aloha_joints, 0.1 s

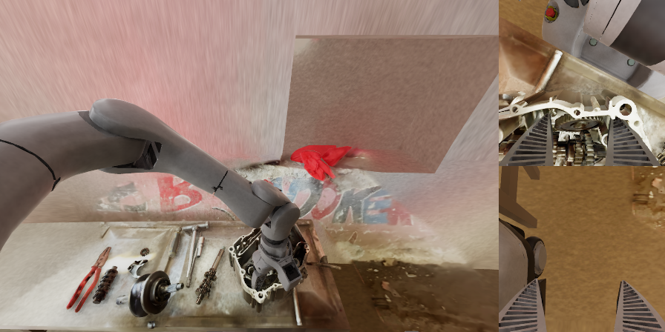R joints -94 -19 20 -119 8 -71 20, 150 -410 -120, 14 0 -99, -1 -100 0, 119. L joints -44 12 122 -112 -13 33 -54, 338 -40 82, 0 1 -100, -45 89 1, 89. Base. Camera 42 23 721, 84 0 -54, 0 -100 0
[-0.764, 0.209, 2.131, -1.961, -0.219, 0.572, -0.939, 0.74, -1.644, -0.334, 0.343, -2.084, 0.137, -1.237, 0.344, 0.99, 0.000, 0.000, 0.000]

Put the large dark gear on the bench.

[-0.764, 0.214, 2.132, -1.962, -0.213, 0.563, -0.932, 0.51, -1.644, -0.334, 0.343, -2.084, 0.137, -1.237, 0.344, 0.99, 0.000, 0.000, 0.000]
